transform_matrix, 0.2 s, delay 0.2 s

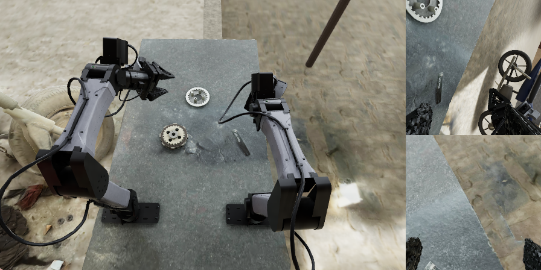R 340 -262 185, 57 -35 -74, -51 -86 1, 84. L 366 84 273, 42 -69 -59, 36 -47 81, 59. Camera -129 -41 842, 47 1 -88, 1 -100 0
right matrix: 0.641 -0.511 0.573 0.340 -0.369 -0.860 -0.353 -0.262 0.673 0.015 -0.739 0.185; gripper: 0.084
left matrix: 0.835 0.360 0.416 0.366 0.547 -0.468 -0.694 0.084 -0.055 0.807 -0.588 0.273; gripper: 0.059

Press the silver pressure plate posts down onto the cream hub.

right matrix: 0.602 -0.495 0.626 0.364 -0.334 -0.869 -0.366 -0.202 0.725 0.011 -0.689 0.167
left matrix: 0.842 0.293 0.452 0.367 0.539 -0.448 -0.714 0.082 -0.007 0.845 -0.535 0.292; gripper: 0.058
